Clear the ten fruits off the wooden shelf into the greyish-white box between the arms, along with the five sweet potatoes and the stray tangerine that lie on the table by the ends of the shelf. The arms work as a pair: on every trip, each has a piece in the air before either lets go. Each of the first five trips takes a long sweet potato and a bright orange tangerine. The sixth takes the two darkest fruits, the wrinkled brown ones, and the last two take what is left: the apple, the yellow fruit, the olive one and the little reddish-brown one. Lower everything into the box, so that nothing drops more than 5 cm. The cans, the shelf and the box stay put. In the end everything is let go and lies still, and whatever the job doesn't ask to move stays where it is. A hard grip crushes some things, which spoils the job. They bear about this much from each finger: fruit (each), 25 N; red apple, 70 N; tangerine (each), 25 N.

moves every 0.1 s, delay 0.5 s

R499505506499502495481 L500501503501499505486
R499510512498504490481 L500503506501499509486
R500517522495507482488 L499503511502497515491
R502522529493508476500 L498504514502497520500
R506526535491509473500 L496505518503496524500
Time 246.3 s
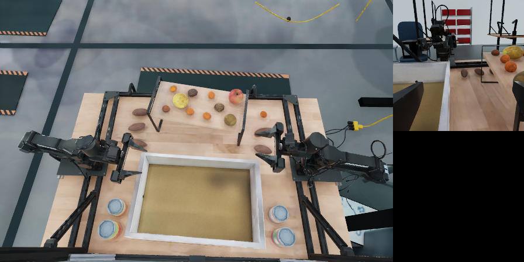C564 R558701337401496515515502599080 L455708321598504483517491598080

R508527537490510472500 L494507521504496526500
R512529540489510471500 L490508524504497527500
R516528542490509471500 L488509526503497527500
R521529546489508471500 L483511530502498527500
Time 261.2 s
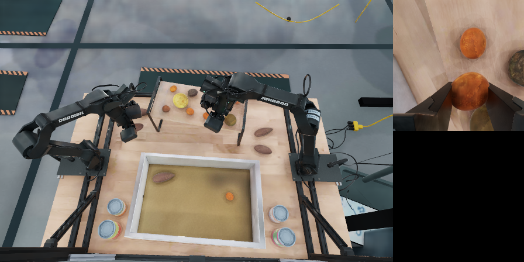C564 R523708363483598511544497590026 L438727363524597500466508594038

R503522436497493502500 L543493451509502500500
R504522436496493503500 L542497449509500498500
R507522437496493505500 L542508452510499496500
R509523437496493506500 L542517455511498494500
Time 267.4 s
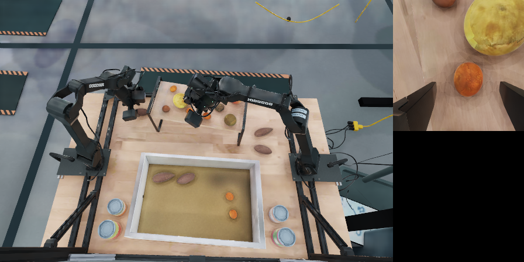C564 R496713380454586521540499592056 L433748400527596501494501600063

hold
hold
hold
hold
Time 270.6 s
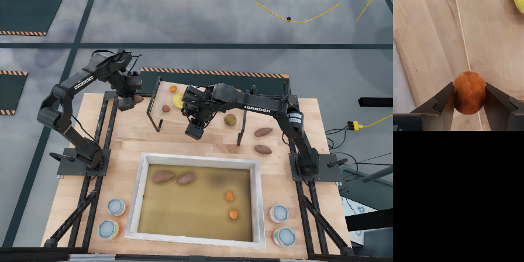C564 R502712361472595515538496593022 L436712393525597501481504598038

R526511462502500489500 L545508451494506506500
R528513463503499490500 L542514450495506506500
R529514464503499490500 L539517449496505505500
R530516467503498491500 L535520447498505504500
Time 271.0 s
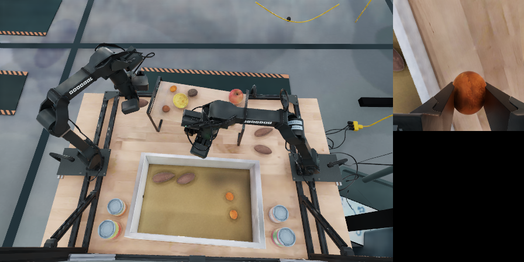C564 R511714344488598516537490592022 L449701375520598490482513598038

R531517468504498491500 L533522445499504504500
R532519469504497492500 L530524444499503502500
R531520470504497494500 L528526444499503501500
R531521470504495496500 L525529445500502499500
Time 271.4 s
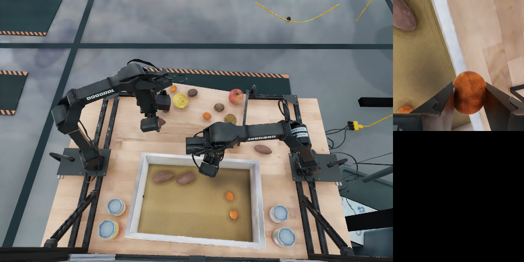C564 R521719328502598519533481592022 L466706354510598482490519598038

R530523471504495497500 L524530444500501497500
R526525471503495499500 L524531445499501495500
R524526471502494501500 L524531445498501493500
R519525476501494502500 L523532444496501492500
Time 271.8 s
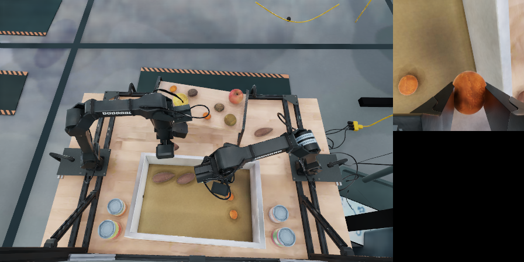C564 R534725316512596525527473592022 L478716332505598481494520598038

R515523481501495502500 L522532444495500490500
R509520487500497502500 L518531450495500491500
R507518490500497502500 L515529455495500491500
R505516495 L511523467496500494500
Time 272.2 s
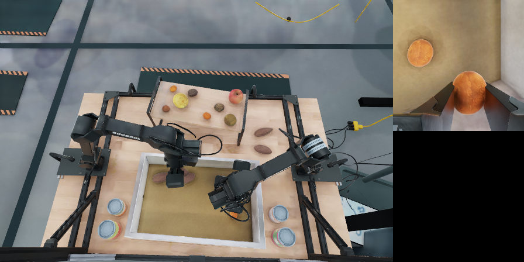C564 R545735304511595530519468593022 L487728309511597480497521598038

R504513498500499501500 L507519476497500495500
R502510500 L505514486498500497500
R501509501 L503513490
R501507502 L502509495
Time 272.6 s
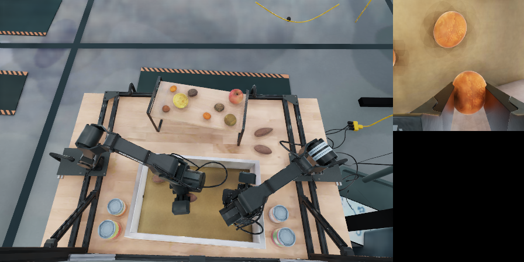C564 R549743298506595531515468594022 L494741288522594473501528596038

R501506501 L502507497
R501503501 L501504498
hold
hold
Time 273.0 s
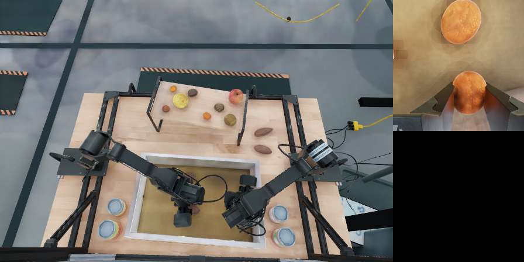C564 R550747297505595531514469594022 L496747281527592470503530595038

hold
R500500500500499500540 L500499501500500499519
R500500500500499500540 L500498501500499499519
R500500501500500500530 L501489506501499500514
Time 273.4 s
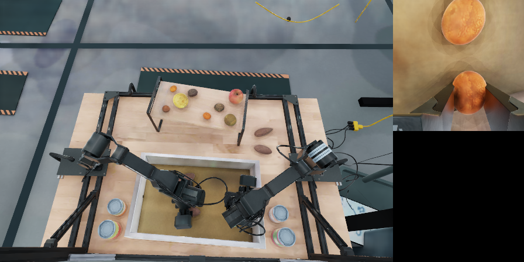C564 R551749297505595531514469594022 L496749280526592470502530595038

R500500500500500500511 L500480511
R498488499 L505469526503500501500
R498478498499500501500 L509462539506500502500
R495462510495500502500 L510460550508500503500
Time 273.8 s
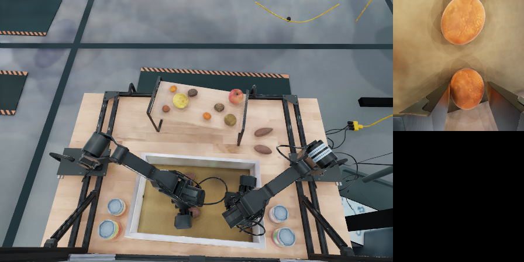C564 R551749297505595531514469594052 L496749280527591470502531595055

R493452522492500503500 L509462555508500504500
R499452537489499506500 L506465558507500504500
R508456546489498507500 L503466560507501503500
R521467551489497508500 L502469560507502501500
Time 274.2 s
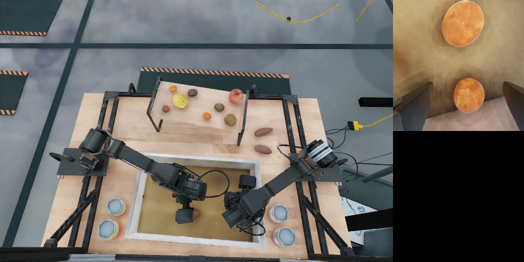C564 R550745297504595531514469594062 L499738290526593474501527596057

R531475551490496508500 L503470561506503499500
R539489552492497509500 L505473562506502496500
R539496553494498511500 L507474563506501494500
R540509552497500512500 L508475564506501492500
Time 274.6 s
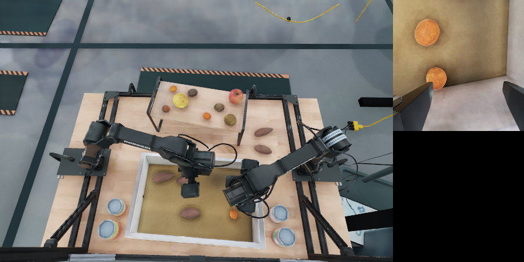C564 R550726310497598517516483597062 L502724312521596483500517599057

R539517551499501513500 L509477564505501490500
R534531541501502514500 L508483560505502490500
R529539531502503514500 L508487556504502491500
R518536517502502509500 L507494541503501493500
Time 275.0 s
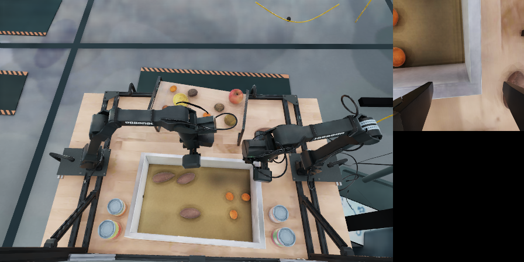C564 R564720331484599505514497599062 L504712338525596491503509600057

R510527511502502506500 L505498528501501495500
R503513504502500503500 L503502512
R501504502 L501501503
R500500500
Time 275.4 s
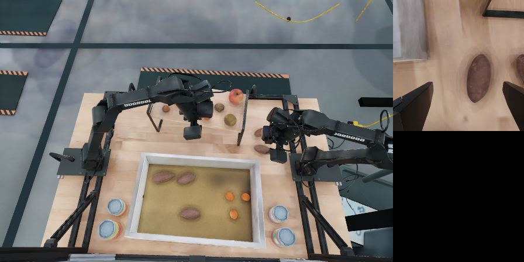C564 R579731347466594505517501599062 L508705362537593496506502600057

hold
hold
hold
hold
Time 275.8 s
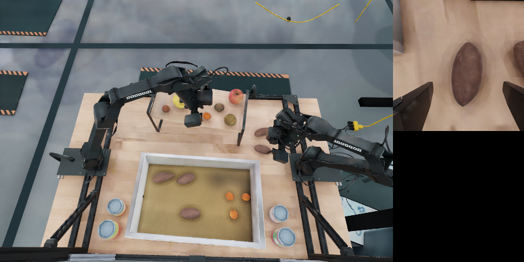C564 R581737350461592507517500598062 L509705370541591497506501600057

hold
R501511501500500502500 L503504507500500499500
R501520503501500503500 L507508515500500498500
R497525503 L510516513
R492523502 L511521506
R491519501 L509519500
R493515501 L508516500
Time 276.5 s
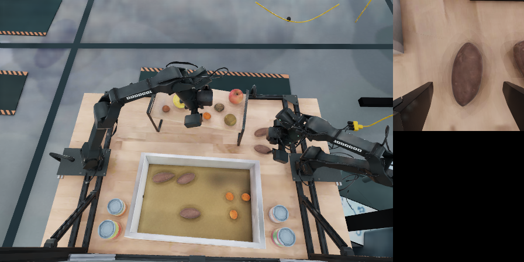C564 R581738350461592507518500598062 L509705370541591497507501600057

R495510501 L506510500
R496508501500501501500 L504509500
R498504501 L502505500
hold
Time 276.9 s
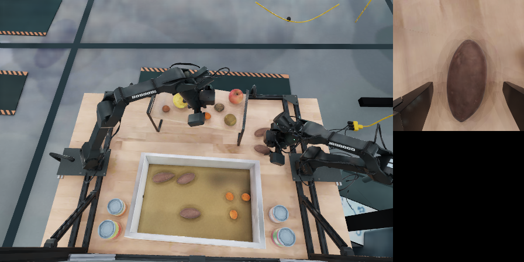C564 R579748351459591508518499598062 L513712373543590496507501600057

hold
hold
hold
hold
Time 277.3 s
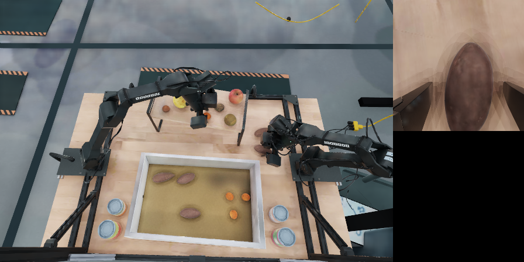C564 R578751351458590509518499598062 L515716373543590496507501600057

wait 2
R501500500499500500494 L500499499501501499494
R501500500499500500494 L499500500501500499494
R500500500500500500488 L499500501500500500488
R499500500501499500488 L500500500500500500488
R501501500500500499488 L500499499500500500488
R500500501500500500488 L500501500500500500488
R500500500500500500488 L500500500500500500488
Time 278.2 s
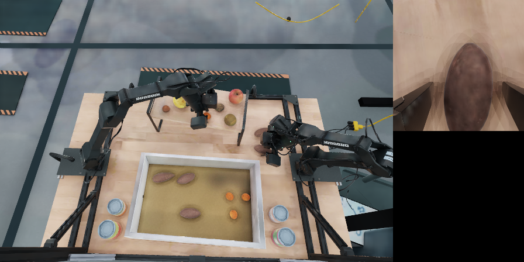C564 R578751351458590508519500598057 L515716373543590497507500600052

R500500500500500500488 L500501500500500500488
R500500500500500500488 L500500500500500500488
R500500500500500500494 L500500500500500500488
R499499500500500500494 L500499500500500500488
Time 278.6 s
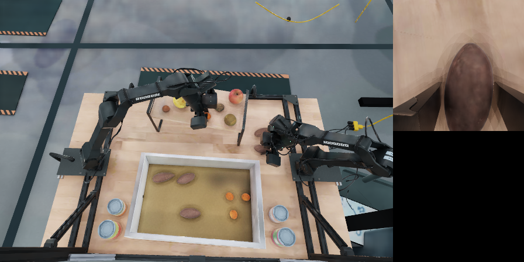C564 R578751351458591508519500598043 L515716373543590497507500600037

R500500500500500500494 L500500500500500500494
R500500500500500500504 L500500500500500500494
R499489499 L500500500500500500494
R498476499500498500500 L500501500500500500504
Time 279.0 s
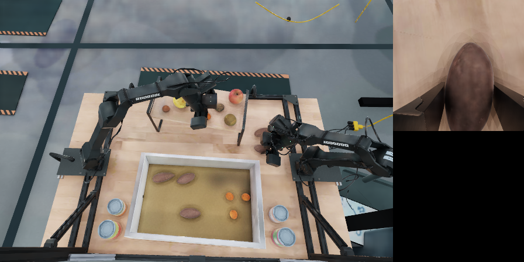C564 R578751351458591508519500598039 L515716373543590497507500600023

R489458493499494500500 L500500500
R483448487497491500500
R472443476496486500500 L499490495500501500500
R467447470495485498500 L497481491500502501500
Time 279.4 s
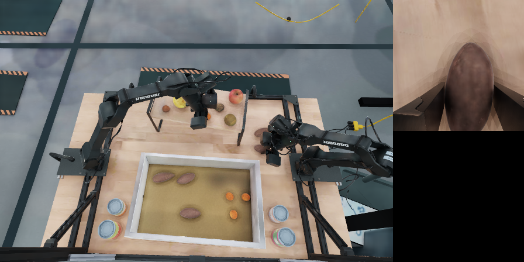C564 R578750351458590508518500598039 L515716373543590497507500600023

R461460458493486495500 L496486473500505504500
R459471452491488493500 L496495457500508505500
R459486445492489493500 L494506440501511507500
R461494443493491494500 L492512434502511507500
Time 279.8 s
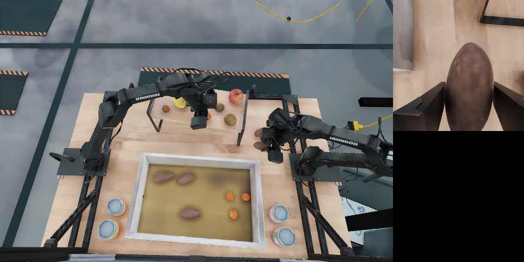C564 R571731346458591500505502600039 L515715373543590497507500600023

R465502438494490497500 L491515432504511505500
R468503436495490501500 L491516432504511503500
R473509434494489503500 L491520434505512501500
R476513434494489504500 L489524435505512500500
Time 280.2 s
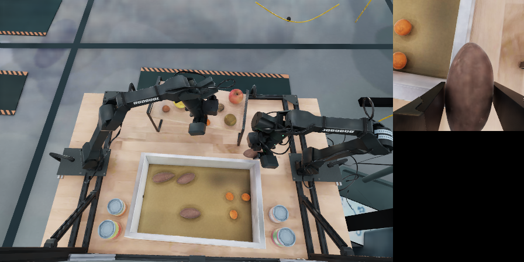C564 R554719328467593484488513598039 L513712357537593493518501598023

R480524438494490503500 L487530437504512499500
R483532440494490503500 L485534440504511497500
R488539450495492503500 L486540450502509493500
R492542458496493502500 L486544458500508490500
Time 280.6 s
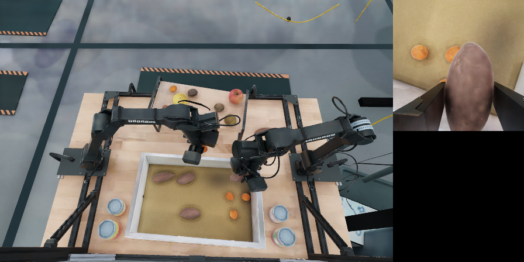C564 R541721303471592473474520594039 L509718330531595493533496594023

R496536471497496501500 L491540475498505491500
R498528480498497501500 L495535487497503493500
R499520489 L500525496498501495500
R500515492 L501519498499500497500
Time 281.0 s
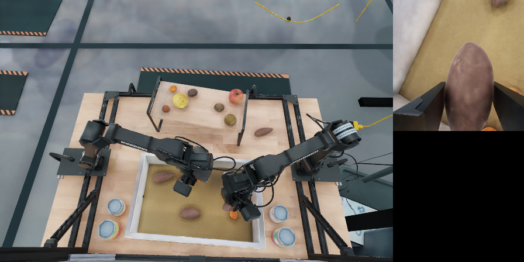C564 R534731282471588463462525589039 L503730309533594493546490588023

R500510495 L502513499
R499507497 L501510500
R499503499 L500505499
R501502499 L500502500
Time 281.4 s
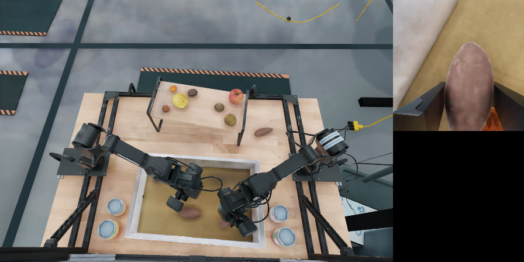C564 R533746271472586458456527586039 L500746300543589489550486585023

hold
hold
hold
hold
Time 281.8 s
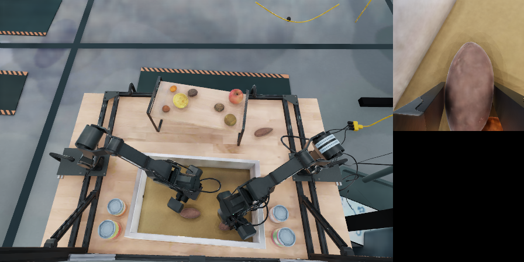C564 R533749270472586458456527586039 L500750299544589489550486585023

R500500501499500500523 L500500500500500500534
R500500500499500500523 L500499500500500500534
R500500500500500500516 L498488501500501501524
L496479501501501502506
R499490505 L497462511503501505500
R500481511501500499500 L498451521505502509500
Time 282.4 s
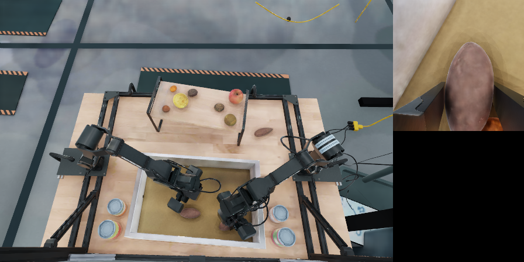C564 R533749270472586458456527586045 L500750299544589489550486585033

R500469525504499499500 L499447536504501511500
R501461536507498499500 L497453545503500512500
R505460549509498497500 L498459554501497510500
R510462554510498495500 L497464557499495508500
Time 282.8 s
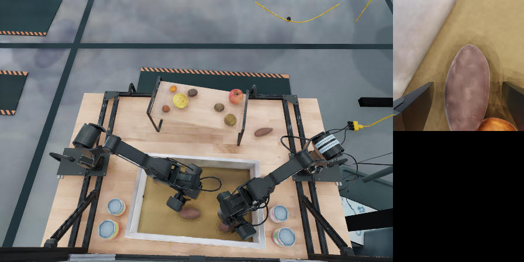C564 R533748270472586458456527586060 L500742300542590489551486585057

R519469558510498493500 L494469560498493505500
R525473559510498493500 L492471561497493503500
R531480558508498492500 L490474561496493501500
R535484557507498491500 L489475561496492500500
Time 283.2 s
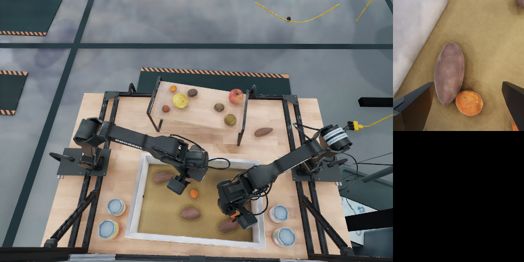C564 R533733283475590464455522587060 L499723318527596494553491585057

R538490557506500492500 L486478562496492499500
R538492557505502493500 L483478562496492497500
R538496557504504495500 L481481562497494495500
R539499557504506496500 L480483562497494494500
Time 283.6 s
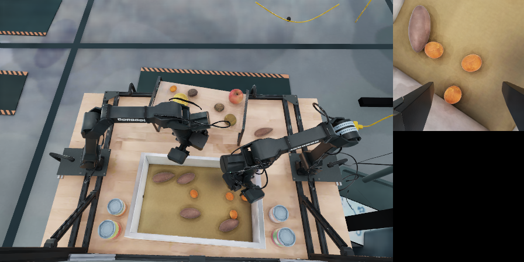C564 R541723304484595474455517588060 L497712339523597493545496589057

R538507557504508499500 L478488562498494494500
R536511557505508500500 L477492563499494493500
R531522557506506501500 L475502560499495493500
R526528557507504502500 L475508556499495494500
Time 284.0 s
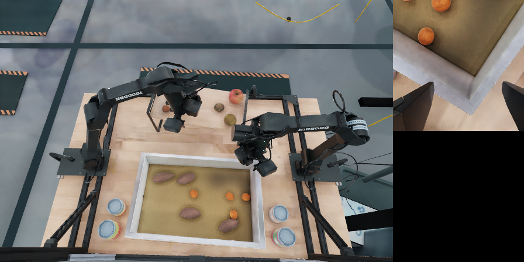C564 R558718329495598481458515590060 L491702368528596490533500594057

R521534551506501502500 L480512542500495496500
R517536546506499501500 L486513530500496498500
R511530531505498500500 L493508514
R508522521503499500500 L497503506
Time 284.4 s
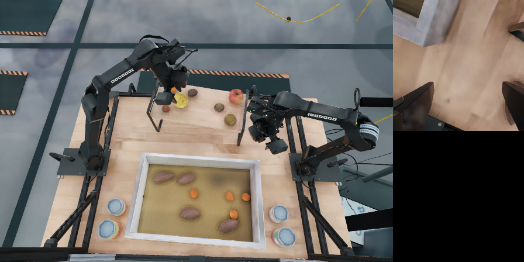C564 R571721349495599486467511594060 L483699390536593490526500596057

R504511510
R502505503
hold
hold
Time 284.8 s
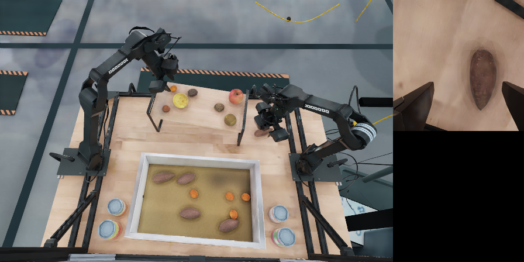C564 R580735369491600495467501594060 L475704406541591492520500598057

hold
hold
R502509505501499500500 L498508506500499499500
R503518510502499500500 L496515513
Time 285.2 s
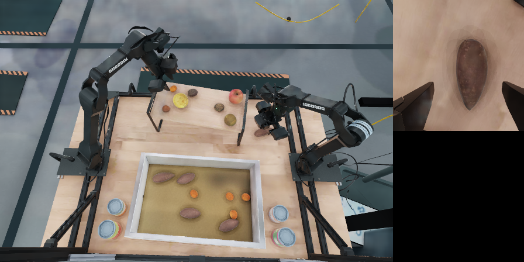C564 R581738371492600495467502594060 L476704406541591491520500598057

R502523507 L500520510
R500524502 L505521504500499499500
R499520500 L508519499
R499517500 L507516499
R499512500 L505511499
R499509500 L504508499
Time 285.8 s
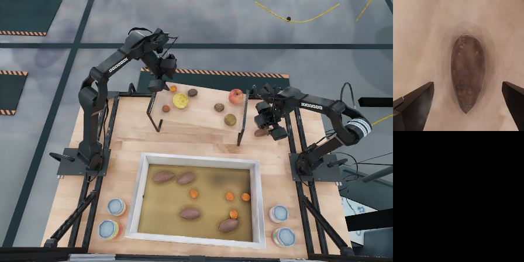C564 R582744373492600497466500594061 L474709410542590492519500598057

R499504500 L502504500
hold
hold
hold
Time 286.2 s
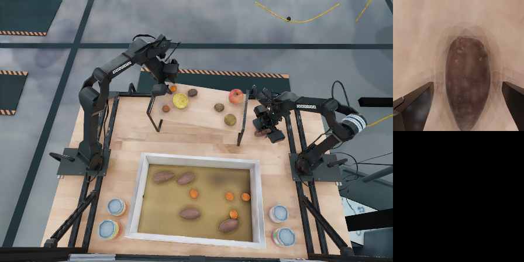C564 R582750373492600497466500594060 L477715409543590492519500598057

hold
R501501499500500500494 L500500500500500500494
R500500500500500500494 L500500500500500500494
R500500500500500500488 L500500500500500501488
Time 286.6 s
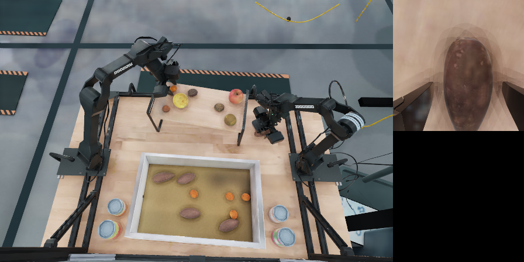C564 R582752373492600497466500594061 L478716409543590492519500598057

R499499501501500501488 L500500499500500500488
R500500500500500500488 L500500500500500500488
R500500500500500500488 L500501500500500500488
R500500500500500500488 L501498500500500500488
R500500500500500500488 L500500500500500500488
R500500499500500500488 L500500500500500500488
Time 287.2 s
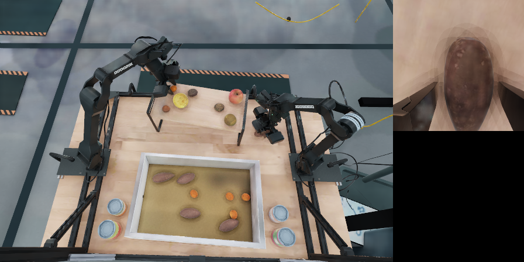C564 R582752373492600497466500594047 L478716409543590492519500598043

R500500500500500500494 L500500500500500500488
R500500499500499500494 L500500499500500500488
R500500500500499500494 L500500500500500500494
R500500500500500500504 L500500500500500500494
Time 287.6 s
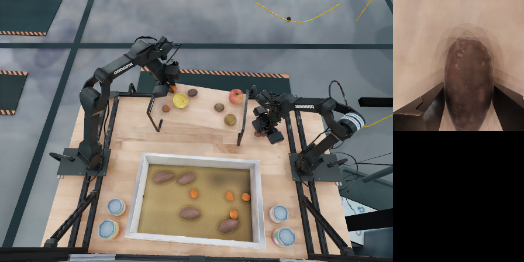C564 R582752373492600497466500594038 L478716409543590492519500598027

R500492500 L498488501500499500494
R500483499 L495477500500499501504
R498471493500503501500 L491467492501495504500
R496463487500506500500 L487463482500492507500
